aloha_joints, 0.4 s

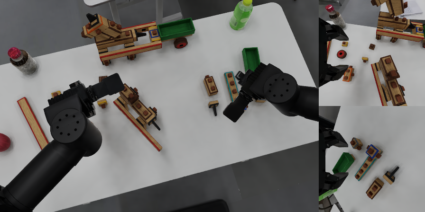R joints -80 -51 115 -93 23 19 56, 503 -336 96, 27 -26 -93, 79 61 5, 70. L joints -58 37 -73 -97 -16 66 -61, 560 199 172, 35 1 -94, -92 -19 -34, 69. Camera 239 46 1045, 27 -7 -96, -25 -97 0
[-1.020, 0.654, -1.267, -1.685, -0.278, 1.147, -1.057, 0.65, -1.404, -0.898, 2.015, -1.623, 0.405, 0.330, 0.969, 0.65]

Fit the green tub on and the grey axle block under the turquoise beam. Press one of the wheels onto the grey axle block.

[-0.833, 0.638, -1.004, -1.619, -0.166, 1.209, -0.889, 0.66, -1.438, -0.900, 2.068, -1.534, 0.511, 0.129, 0.861, 0.66]
